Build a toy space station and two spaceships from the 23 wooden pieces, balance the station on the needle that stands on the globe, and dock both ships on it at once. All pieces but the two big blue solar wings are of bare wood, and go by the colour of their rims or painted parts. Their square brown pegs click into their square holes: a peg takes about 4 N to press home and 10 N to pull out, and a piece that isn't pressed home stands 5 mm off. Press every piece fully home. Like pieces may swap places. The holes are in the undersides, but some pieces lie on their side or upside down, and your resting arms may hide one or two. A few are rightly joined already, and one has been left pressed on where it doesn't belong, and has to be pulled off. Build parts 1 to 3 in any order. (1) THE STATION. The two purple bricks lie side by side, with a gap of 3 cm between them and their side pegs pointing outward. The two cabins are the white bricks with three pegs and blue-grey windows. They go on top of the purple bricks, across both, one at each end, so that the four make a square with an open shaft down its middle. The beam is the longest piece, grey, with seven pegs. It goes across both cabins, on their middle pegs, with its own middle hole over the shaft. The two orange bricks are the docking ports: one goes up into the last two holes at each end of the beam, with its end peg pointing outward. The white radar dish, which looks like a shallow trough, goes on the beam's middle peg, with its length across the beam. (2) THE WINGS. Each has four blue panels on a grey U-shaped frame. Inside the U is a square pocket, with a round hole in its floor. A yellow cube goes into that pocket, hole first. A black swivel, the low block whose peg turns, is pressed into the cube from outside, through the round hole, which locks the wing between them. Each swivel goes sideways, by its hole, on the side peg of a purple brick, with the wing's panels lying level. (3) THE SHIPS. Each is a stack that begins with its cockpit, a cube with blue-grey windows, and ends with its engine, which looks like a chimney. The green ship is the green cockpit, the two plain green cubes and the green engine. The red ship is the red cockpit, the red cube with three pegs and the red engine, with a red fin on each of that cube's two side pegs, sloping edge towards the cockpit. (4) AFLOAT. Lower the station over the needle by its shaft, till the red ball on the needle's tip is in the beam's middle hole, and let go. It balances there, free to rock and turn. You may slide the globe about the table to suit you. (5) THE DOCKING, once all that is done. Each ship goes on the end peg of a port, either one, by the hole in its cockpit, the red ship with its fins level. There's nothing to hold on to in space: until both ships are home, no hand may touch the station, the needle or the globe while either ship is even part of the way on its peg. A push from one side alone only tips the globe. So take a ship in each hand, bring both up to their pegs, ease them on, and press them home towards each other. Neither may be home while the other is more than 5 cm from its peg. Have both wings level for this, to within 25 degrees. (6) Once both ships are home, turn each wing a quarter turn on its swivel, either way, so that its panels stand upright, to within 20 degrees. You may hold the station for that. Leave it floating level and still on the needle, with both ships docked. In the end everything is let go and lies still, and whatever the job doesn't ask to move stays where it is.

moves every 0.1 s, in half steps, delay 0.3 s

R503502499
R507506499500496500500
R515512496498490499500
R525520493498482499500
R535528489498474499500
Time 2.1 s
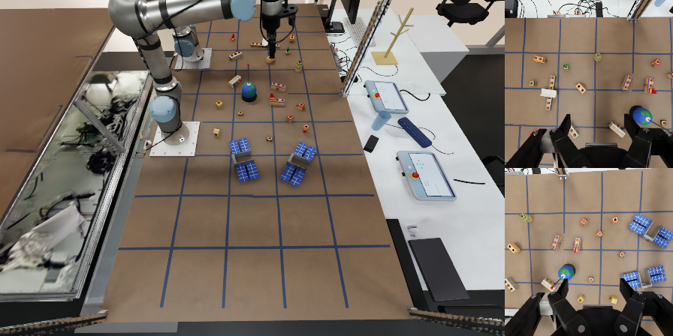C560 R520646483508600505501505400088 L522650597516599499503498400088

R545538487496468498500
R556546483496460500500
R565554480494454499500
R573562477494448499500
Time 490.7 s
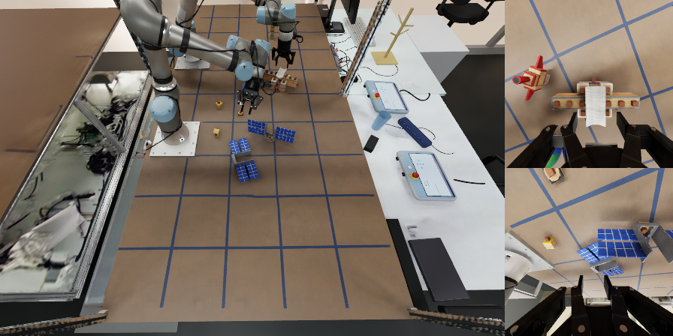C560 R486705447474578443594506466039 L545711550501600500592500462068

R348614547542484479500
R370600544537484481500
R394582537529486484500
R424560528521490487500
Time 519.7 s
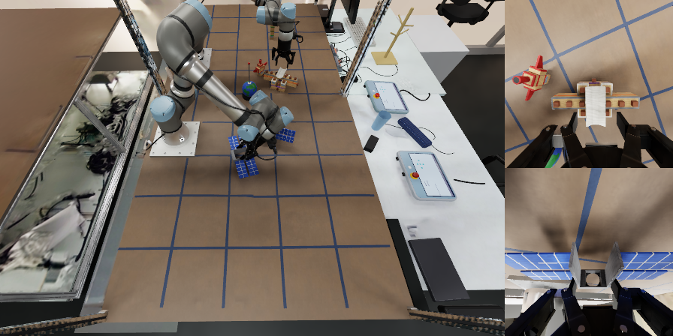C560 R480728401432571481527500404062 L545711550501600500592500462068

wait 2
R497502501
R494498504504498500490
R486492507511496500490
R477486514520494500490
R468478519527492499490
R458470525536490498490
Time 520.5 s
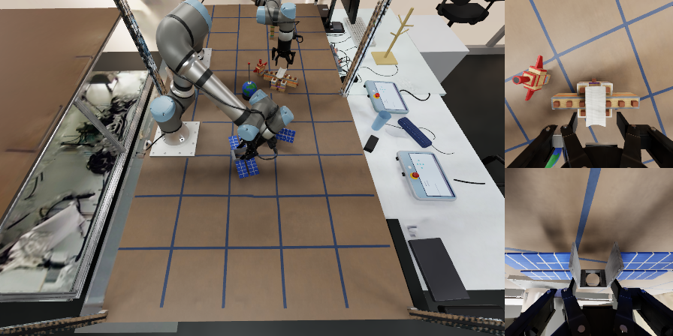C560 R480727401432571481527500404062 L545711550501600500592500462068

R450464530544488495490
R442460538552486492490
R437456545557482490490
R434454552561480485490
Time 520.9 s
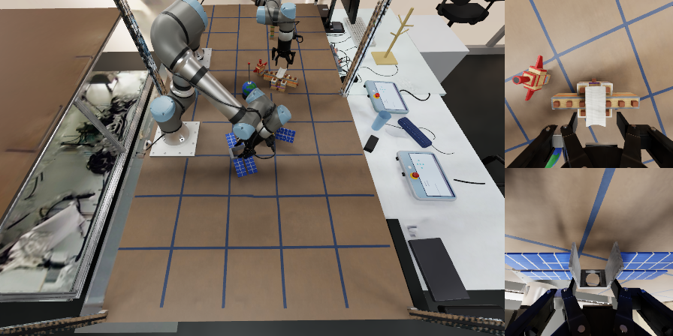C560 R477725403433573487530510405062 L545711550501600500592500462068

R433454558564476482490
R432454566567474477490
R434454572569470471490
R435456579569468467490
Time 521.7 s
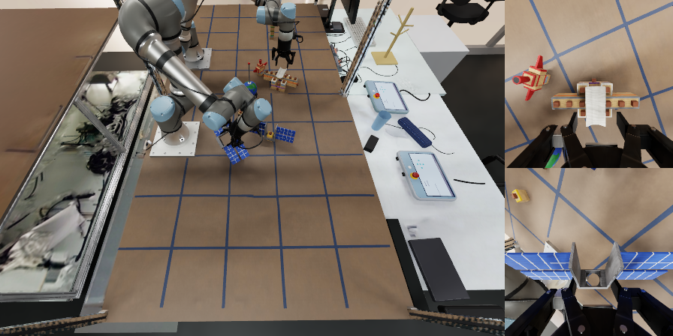C560 R462714416444582516551548428062 L545711550501600500592500462068

R463472591557462444490
R470476589552462442490
R475480587546462439490
R483484584542462440490
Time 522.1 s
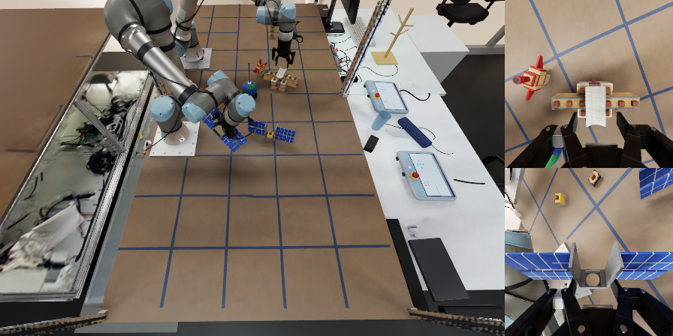C560 R455710426457585531570553452062 L545711550501600500592500462068

R488488578537464440490
R494490574533464440490
R499494567527468442490
R502496560521470446490
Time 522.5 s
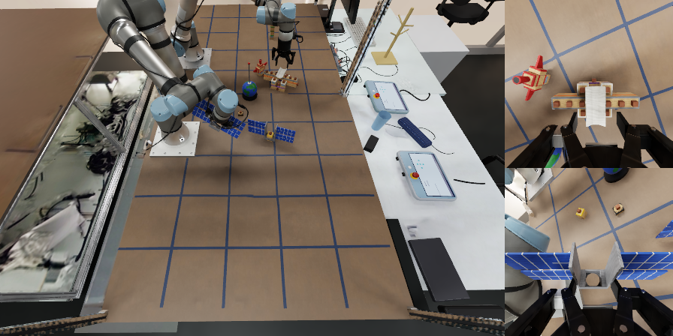C560 R452707437472586543588541474062 L545711550501600500592500462068

R502498555517474451490
R503500547514476458490
R501502542511480465490
R501502533508484473490
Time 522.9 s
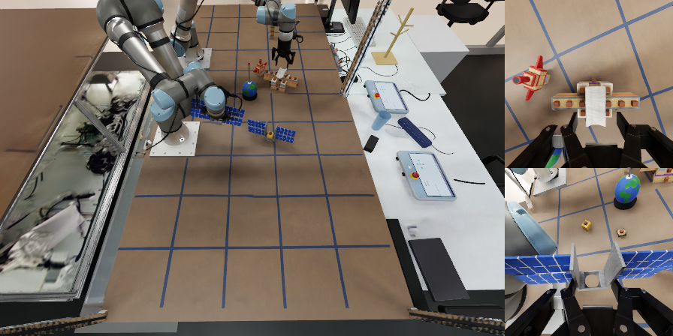C560 R453706444487586550598520491064 L545711550501600500592500462068

R500502524506490481490
R500502515504494486490
R500502511503496493490
R499500506
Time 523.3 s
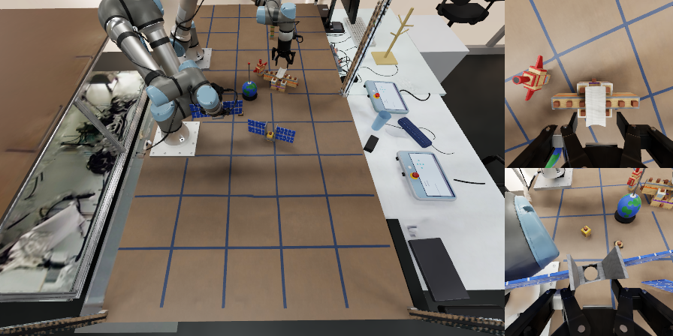C560 R453706449496584553600504500064 L545711550501600500592500462068

R498500506
R498500504
hold
hold
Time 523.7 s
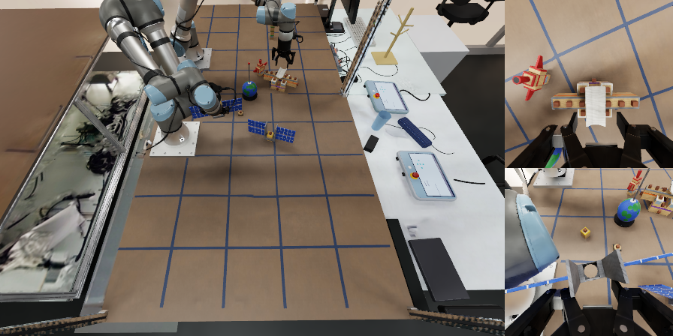C560 R453706450499584554600500502064 L545711550501600500592500462068

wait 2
R506504502
R524514506
R551526513497500501490
R582542527
R609556550
R625568574
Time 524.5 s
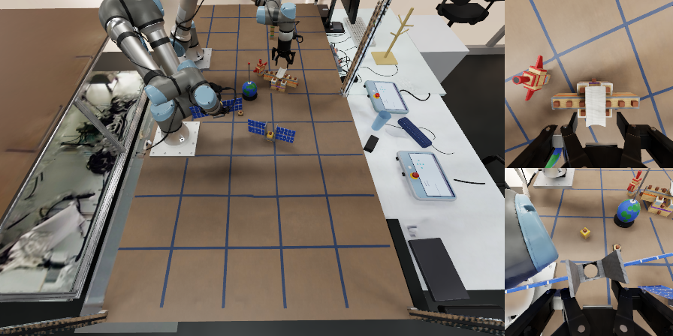C560 R454706451499584554600500503064 L545711550501600500592500462068

R630576598
R620576615502500501490
R599570617
R572554601504500500490
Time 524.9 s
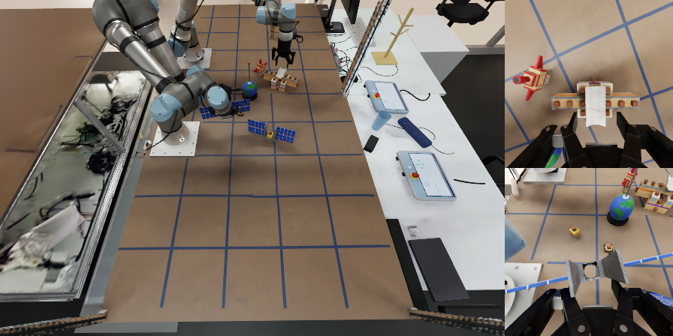C560 R466712455499585553600500503064 L545711550501600500592500462068

R545538572
R525522543
R512512523
R505506513
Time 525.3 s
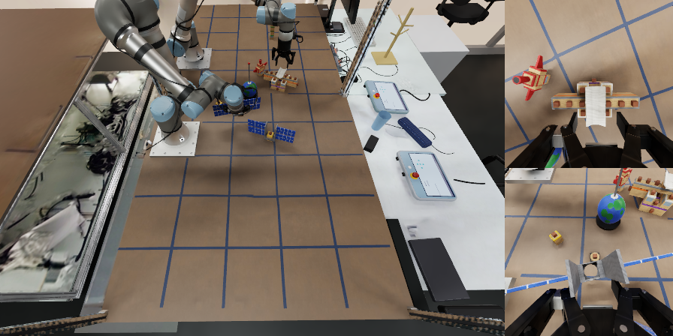C560 R479720468499584554600500502064 L545711550501600500592500462068

R501504507
R500504504
hold
hold
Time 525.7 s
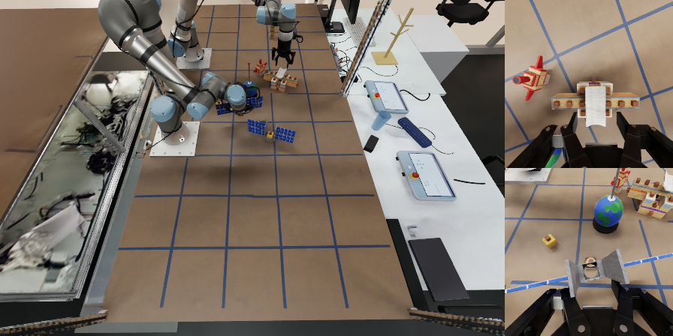C560 R481722472499584555600499502064 L545711550501600500592500462068

hold
hold
hold
hold
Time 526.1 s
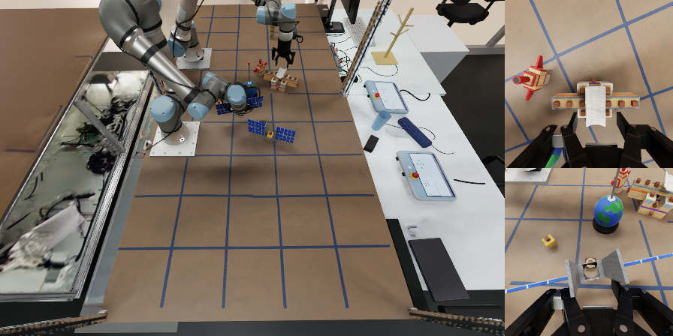C560 R481723473499584555600500503064 L545711550501600500592500462068

R500510526499498502490
R497530577497494501490
R491540605497492503490
R492536594497492501490
R492526568497494501490
R496514540
R498508519
R500504509
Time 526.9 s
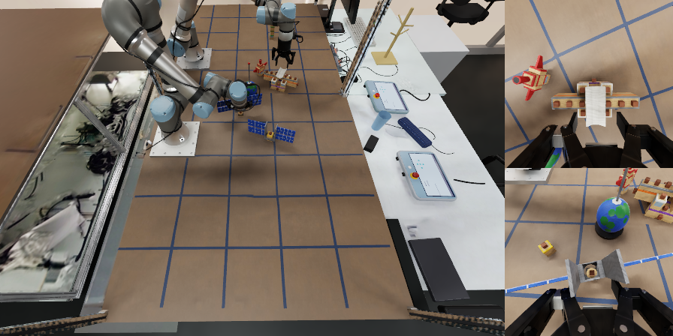C560 R481727482497584554600501505064 L545711550501600500592500462068

R500502504
hold
hold
hold
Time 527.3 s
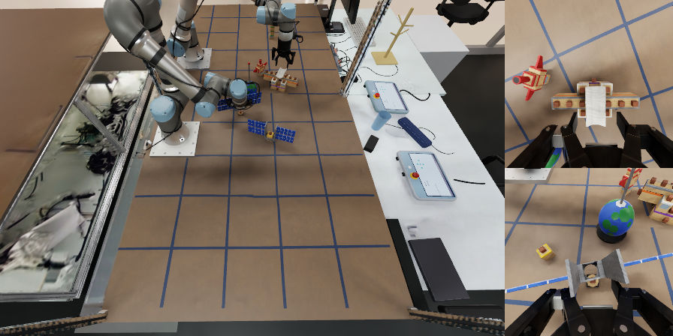C560 R480728486496585553600501506064 L545711550501600500592500462068

R499500497
R499502497
R499504497
R501506498
R501506498
R500508500
R500508500
R500508500
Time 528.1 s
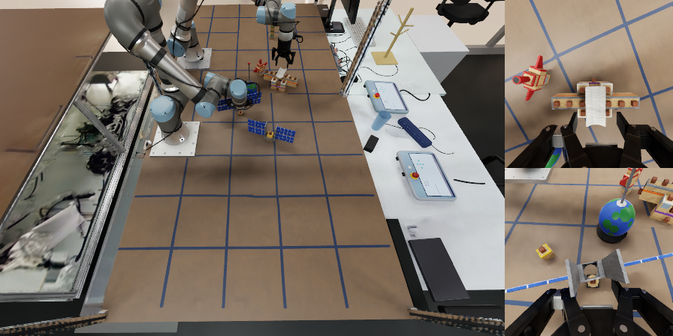C560 R480729486496585553600501506064 L545711550501600500592500462068

R500508500
R500506500
R500506500
R500506500
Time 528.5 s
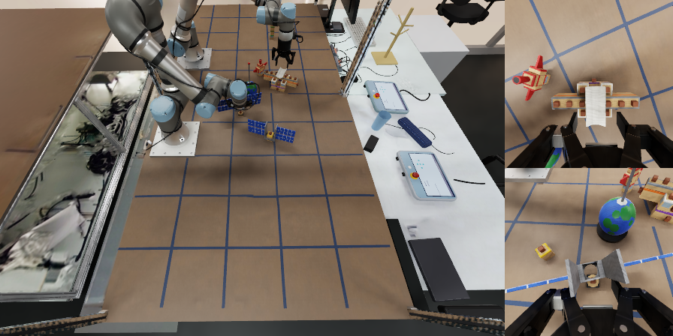C560 R480729486496585553600501506064 L545711550501600500592500462068

R500508500
R500508500
R500500500
R500500500
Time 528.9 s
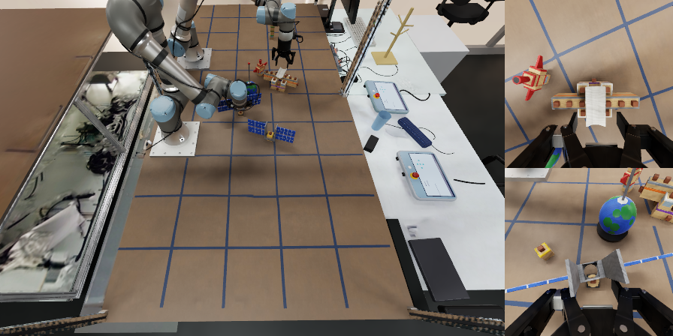C560 R480730486496585553600501506064 L545711550501600500592500462068

R500496500
R498494499
R498494499
R498494499
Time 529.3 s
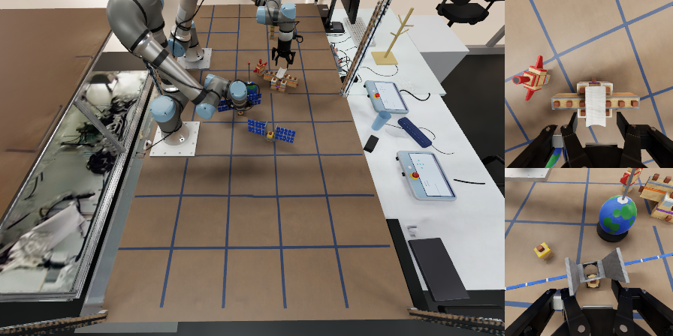C560 R480730486496585553600501506064 L545711550501600500592500462068

R500494500
R502496501
hold
hold
hold
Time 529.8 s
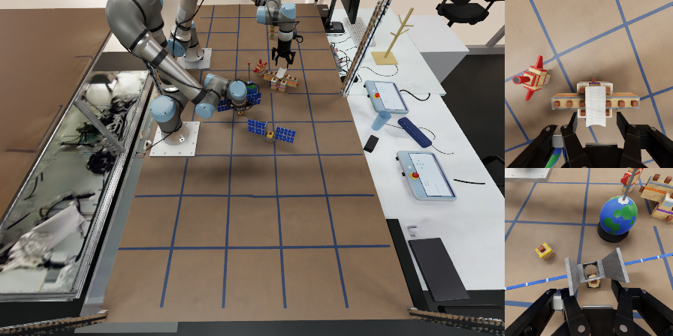C560 R480730486496585553600501506063 L545711550501600500592500462068

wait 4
R498478499
R498456499
R498458499
R500466500
R500480500
R501490498
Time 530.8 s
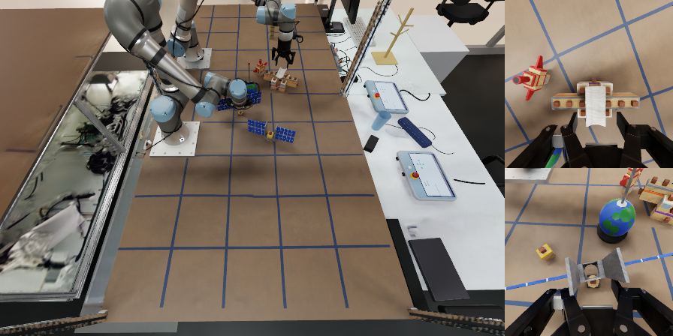C560 R480728486496585553600501506063 L545711550501600500592500462068

R501496498
hold
hold
hold
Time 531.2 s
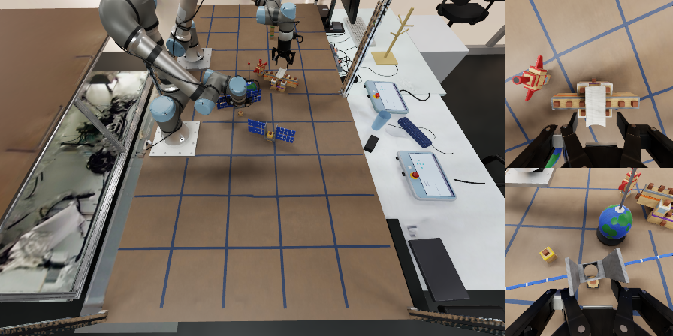C560 R480724486496585553600501506063 L545711550501600500592500462068

hold
R501502498
R502506496
R502508494
R502508494
R502506496
R499504497
hold
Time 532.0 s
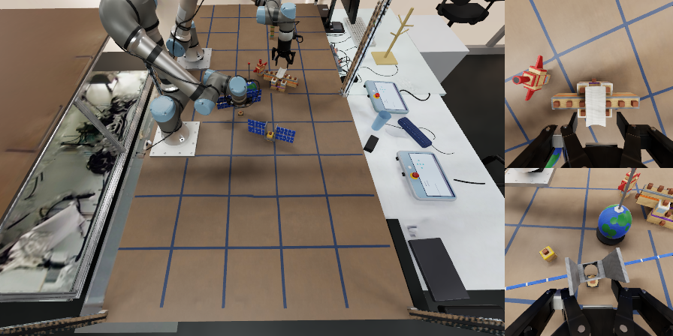C560 R480724485496585553600501506063 L545711550501600500592500462068

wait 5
R500502500490506498490
R500504500478514495490
R500506500474516495490
R501506498466520494490
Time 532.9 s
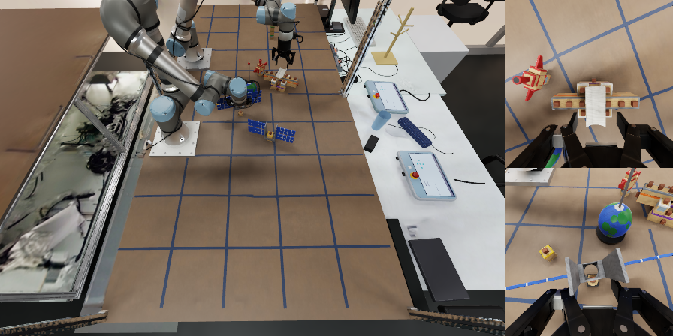C560 R480725485496585553600501506063 L545711550501600500592500462068

R501506498462522492490
R502504496464522493490
R503504497462522492490
R503504497460524491490
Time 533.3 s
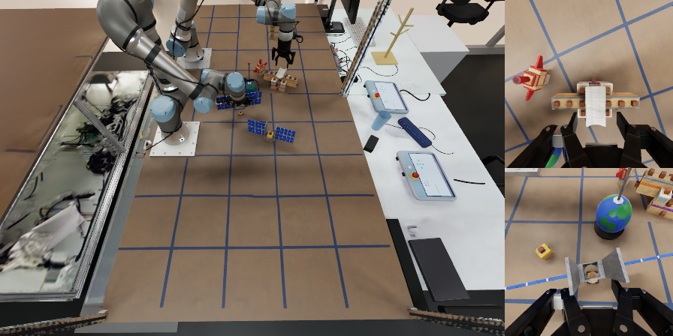C560 R480726485500590544600500500063 L545711550501600500592500462068

R503504499463522490490
R503502499473516492490
R500500500483512495490
R500500500490506498490
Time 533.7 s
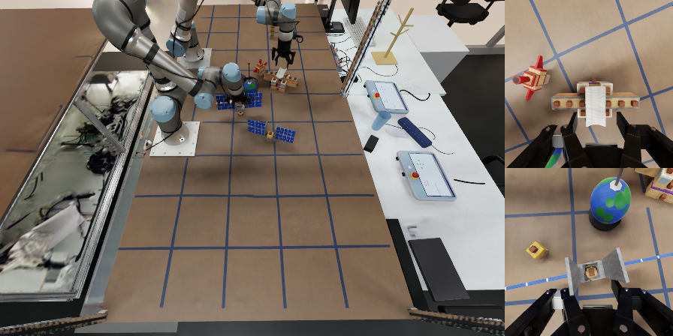C560 R480727484506596529600496491063 L545711550501600500592500462068

R500500500494504498490
hold
hold
hold
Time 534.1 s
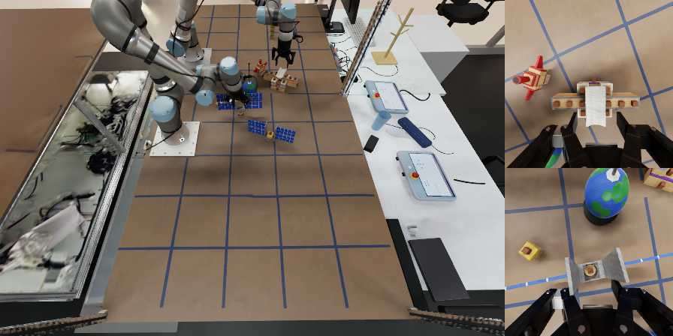C560 R480727484510598519599493486063 L545711550501600500592500462068

hold
hold
hold
R500502500
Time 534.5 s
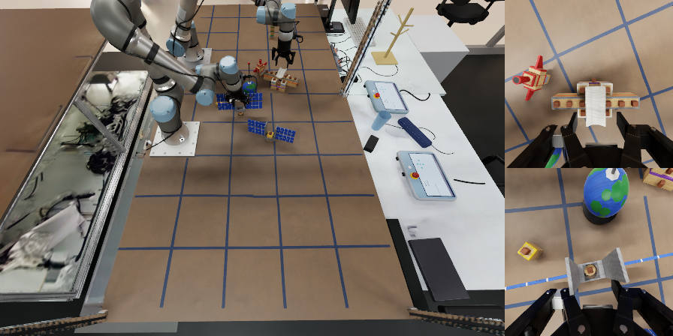C560 R480727484511598518599492486063 L545711550501600500592500462068

R500504500
R499506502
R499508502502498501490
R499508502
R499508502
R500508500
R500508500
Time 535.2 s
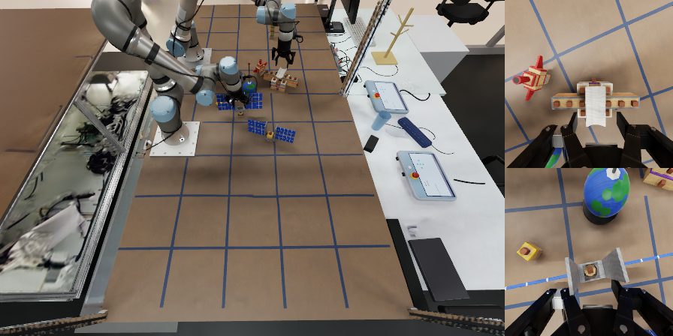C560 R480728484511598518599492486063 L545711550501600500592500462068

R500508500
R500508500
R500506500
R500506500
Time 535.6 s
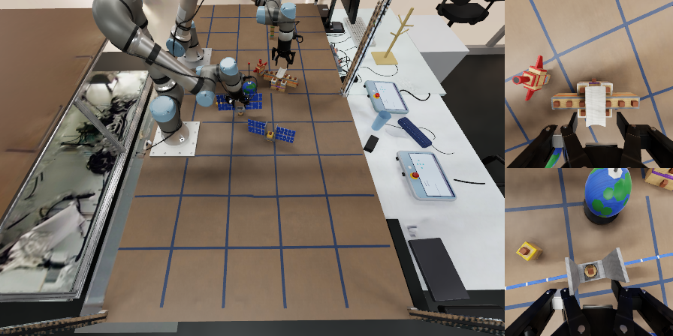C560 R480729484510598519599492486063 L545711550501600500592500462068

R500506500
R500508500
R500508500
R500508500
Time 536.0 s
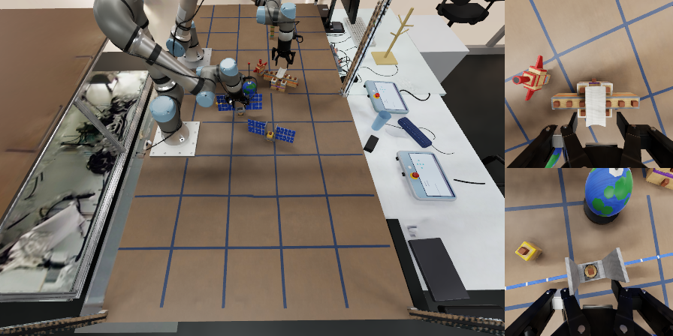C560 R480729484510598519599492486063 L545711550501600500592500462068

R500508500
R500506500
R500506500
R500506500
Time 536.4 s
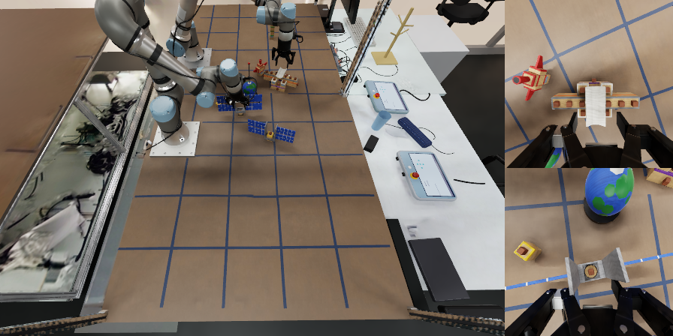C560 R480730484510598519599492486063 L545711550501600500592500462068

R500506500
R500506500
R500506500
R501506498
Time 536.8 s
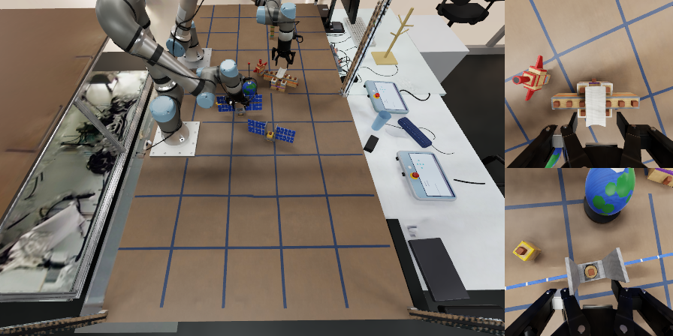C560 R480731484510598519599492486063 L545711550501600500592500462068

R501506498
R502504496
R501502494
R501502494
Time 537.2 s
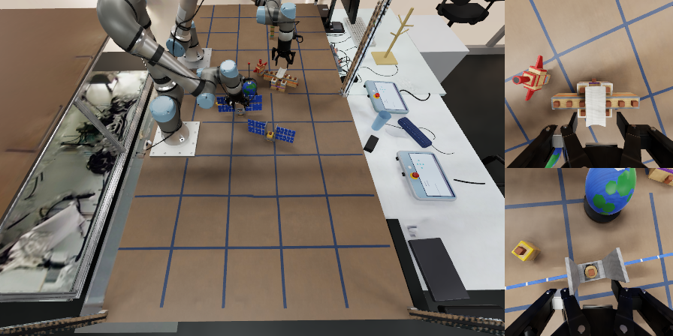C560 R480732484510598519599492486063 L545711550501600500592500462068

R501500494
R501500494
R501500494
R501500494504500502490
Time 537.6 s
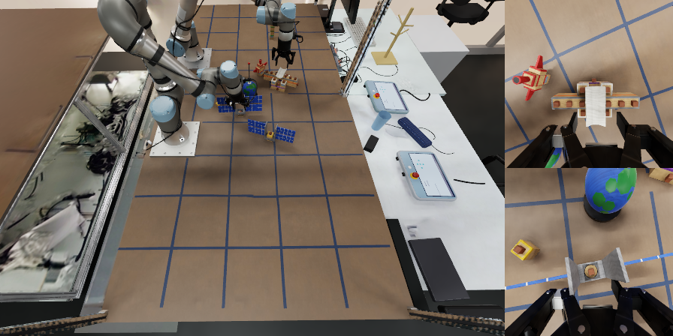C560 R480732484510598519599492486063 L545711550501600500592500462068

R501500494508500501490
R501502494511500500490
R501502494513500501490
R501502494515500500490
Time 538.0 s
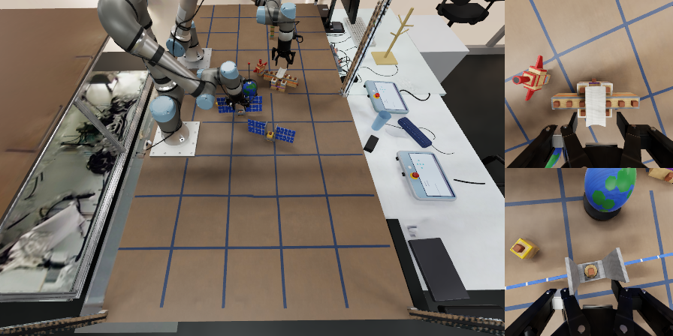C560 R480732483510598519599493486063 L545711550501600500592500462068

R501502494517500501490
R500502496513500501490
R500502496513500501490
R500502496513500501490
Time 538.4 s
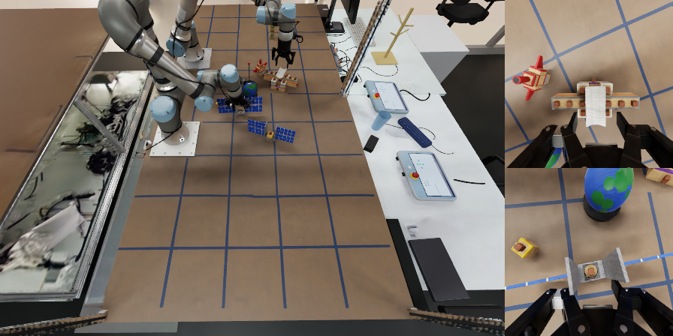C560 R480733482510597524599494486063 L545711550501600500592500462068

R500502496515500500490
R500502496515500500490
R500502496515500500490
R500502496513500501490
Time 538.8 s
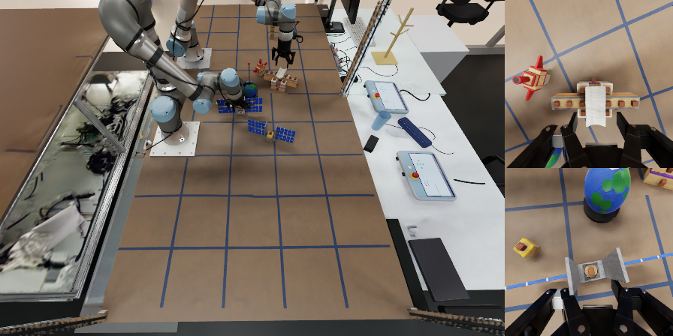C560 R480733482509595530599495486063 L545711550501600500592500462068

R500502496511500500490
R500502496508500501490
R501502498506500501490
R500502500
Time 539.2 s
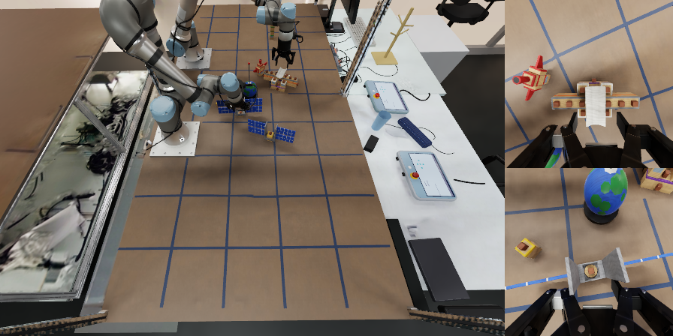C560 R480733481509593535599496486063 L545711550501600500592500462068

hold
R499502502
hold
hold
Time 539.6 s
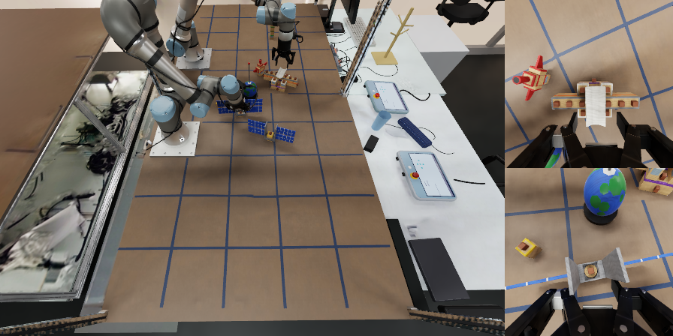C560 R480734481509592538599496486063 L545711550501600500592500462068

hold
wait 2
R500500500500500500514
R500500500500500500508
R500500500500500500508
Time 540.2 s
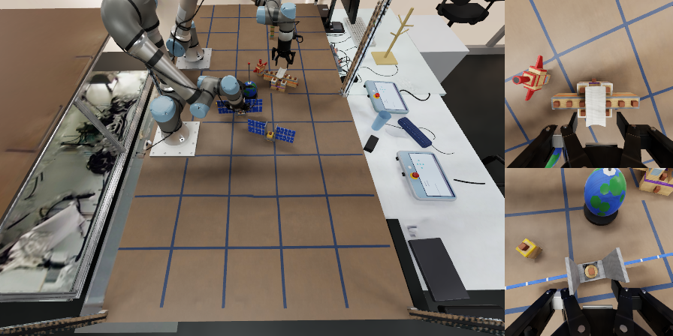C560 R480734481509592538599497486063 L545711550501600500592500462068

R500500500500500500508
R500500500500500500508
hold
hold
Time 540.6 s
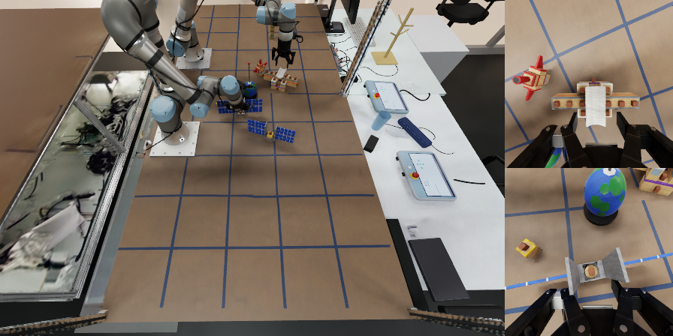C560 R480734481509592538599497485069 L545711550501600500592500462068

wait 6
R498474490
R496448479
R494424469
R493408462
R493396462
